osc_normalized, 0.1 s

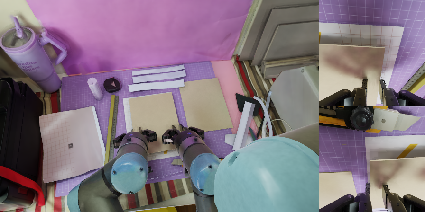R 433 -91 39, 66 9 -74, -6 100 7, 22. L 433 48 36, 61 -1 -80, -8 99 -7, 22. Camera 149 2 779, 45 -5 -89, -10 -100 0

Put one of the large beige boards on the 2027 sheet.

[-0.004, 0.009, -0.008, 0.000, 0.000, 0.000, 0.50, -0.003, 0.009, -0.009, 0.000, 0.000, 0.000, 0.49]
